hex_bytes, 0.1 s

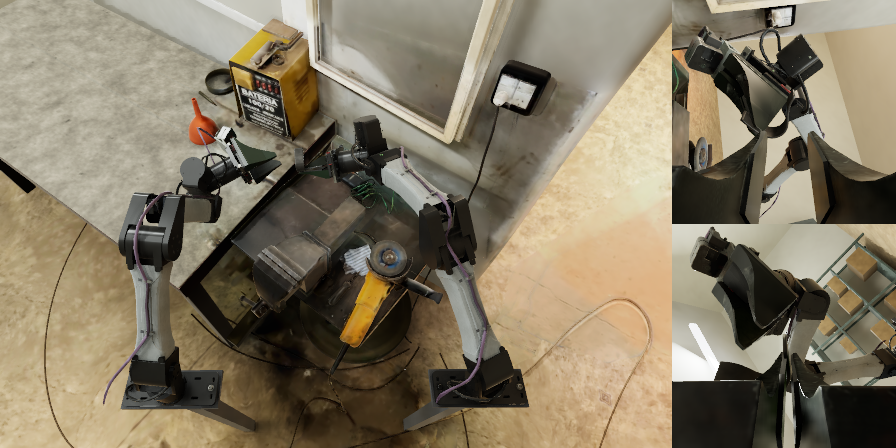R -76 803 641, -94 33 7, 18 68 -71, 4. L -154 778 655, 87 -19 46, -16 -98 -12, 33. Camera 1065, 0 86 51, 100 0 0

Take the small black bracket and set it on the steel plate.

800800800800800800FFF7F97FD81B7F5804810A28
